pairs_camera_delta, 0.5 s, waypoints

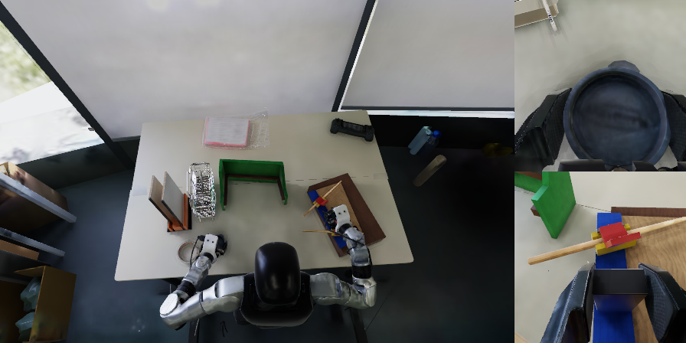R 282 159 1115, -34 -48 81, 92 -34 18, 32. L -160 286 1172, 26 -40 88, 96 24 -17, 64. Camera 1175, -2 -49 -87

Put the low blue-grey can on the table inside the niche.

R: position x=+0 y=-12 z=-22 rotation rx=+0.0 ry=-0.3 rz=+0.3 grip=-32 | L: position x=-5 y=+0 z=-11 rotation rx=-2.7 ry=-1.7 rz=+0.1 grip=-40
